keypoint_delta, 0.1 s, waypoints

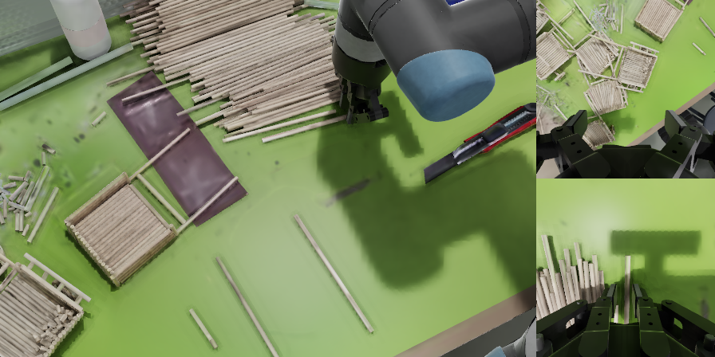R 112 769 461, 0 100 1, 32 1 -95, 19. L -313 487 154, -2 100 -3, 96 1 -27, 85. Camera 792, 0 91 42, 100 0 0

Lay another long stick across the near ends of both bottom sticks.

R502502498498499503501499494 L500500500
